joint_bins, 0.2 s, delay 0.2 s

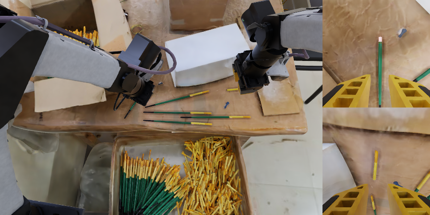R joints 21 136 93 -42 -5 93, 416 -128 52, 5 13 -99, -95 -31 -9, 23. L joints -27 122 59 -9 -11 -2, 371 154 39, 37 3 -93, -37 -91 -17, 22. Camera 58 5 651, 39 12 -91, 14 -99 -7

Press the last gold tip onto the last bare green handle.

128 131 129 129 128 128 63 128 128 128 128 128 128 62
